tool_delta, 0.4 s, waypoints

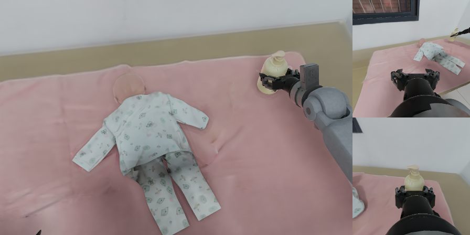R 308 900 674, -21 57 79, 97 0 26, 72. L -368 829 171, 12 59 80, 98 4 -17, 102. Camera 1002, 0 87 49, 100 0 0

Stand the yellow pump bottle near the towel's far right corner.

R499534511499499501459
